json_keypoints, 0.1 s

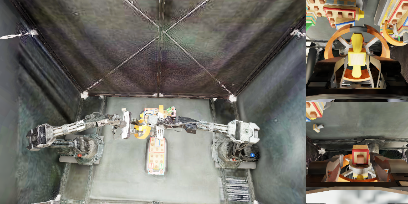R 88 57 244, 1 75 -67, -100 2 1, 52. L 81 101 262, 0 -74 -67, 100 4 -4, 31. Camera -219 19 1228, 44 2 -90, 3 -100 0
{"right": {"points": [86.7, -32.5, 324.2, 123.9, 56.2, 243.8, 51.5, 57.8, 244.7]}, "left": {"points": [81.0, 189.9, 343.2, 106.5, 102.0, 261.5, 55.8, 100.2, 263.4]}}

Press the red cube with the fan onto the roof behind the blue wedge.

{"right": {"points": [82.1, -29.0, 319.4, 118.0, 59.5, 238.2, 45.4, 59.9, 239.0]}, "left": {"points": [81.1, 189.9, 343.1, 91.2, 101.6, 261.9, 71.2, 100.8, 262.6]}}
